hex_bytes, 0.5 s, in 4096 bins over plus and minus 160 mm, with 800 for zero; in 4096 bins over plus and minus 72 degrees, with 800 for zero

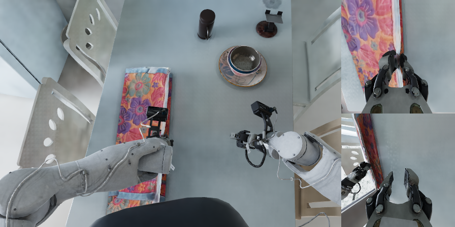R 227 904 279, -50 77 40, 81 57 -9, 30. L -33 935 288, 6 86 51, 99 -1 -11, 9. Camera 1016, 0 93 38, 100 0 0

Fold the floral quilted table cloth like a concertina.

800800800800800800C0075781D924800800800FFF
